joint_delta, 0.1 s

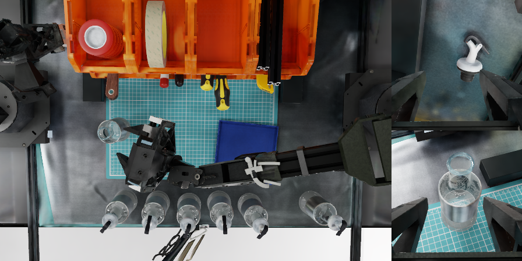R joints 15 30 -4 -70 29 86, -75 153 160, 25 81 -53, 96 -29 0, 51. L joints 45 -30 62 4 48 119, 147 340 90, 17 -10 -98, -22 97 -14, 48. Camera -1 4 866, -7 0 -100, 1 -100 0

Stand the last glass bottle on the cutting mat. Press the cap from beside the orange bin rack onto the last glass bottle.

R500500500500500500501 L551567466513505590498
